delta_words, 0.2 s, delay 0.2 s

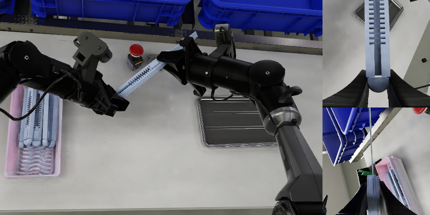R 119 620 426, -72 47 51, 42 88 -23, 10. L 32 652 340, 74 66 13, 53 -45 -71, 20. Camera 875, 16 88 45, 98 -18 0

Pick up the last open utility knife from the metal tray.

R right 0 close 10 L right 0 tipaway 0 open 20
